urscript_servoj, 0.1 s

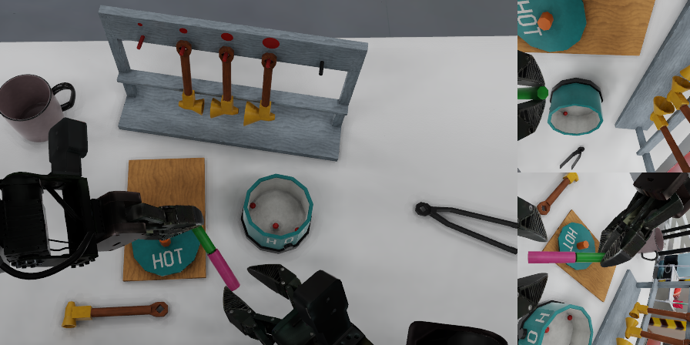R joints -14 -57 63 -134 -54 20 -30, 322 -1 99, 60 59 -54, 64 -76 -13, 40. L joints -32 54 -47 -105 134 38 34, 404 66 111, 22 -67 -71, 7 -71 70, 15. Camera 147 2 865, 41 -4 -91, -2 -100 3
servoj([-0.2513, -0.9895, 1.0919, -2.3440, -0.9392, 0.3438, -0.5277]) # right
rq_move(148) # right
servoj([-0.5543, 0.9496, -0.8180, -1.8378, 2.3315, 0.6688, 0.6010]) # left
rq_move(215) # left

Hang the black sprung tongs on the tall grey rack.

servoj([-0.2552, -1.0586, 1.0727, -2.3924, -0.9786, 0.3594, -0.5168]) # right
servoj([-0.5601, 0.9648, -0.8105, -1.8550, 2.3302, 0.6599, 0.6171]) # left
rq_move(255) # left
